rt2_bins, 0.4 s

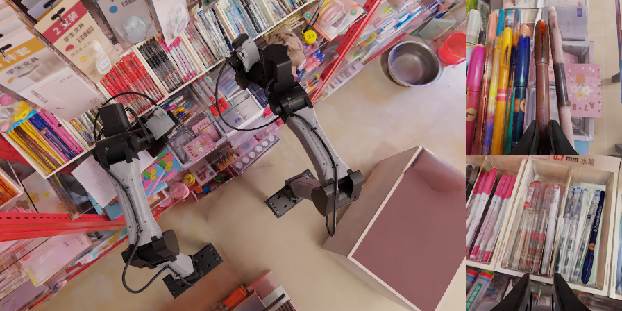R 424 -252 97, 93 17 -33, 21 -97 9, 17. L 384 16 15, 14 -60 -79, -99 -7 -12, 9. Camera 62 7 802, 18 -13 -98, -59 -81 0

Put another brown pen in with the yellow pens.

0 128 128 128 128 128 128 210 121 131 144 126 119 128 255
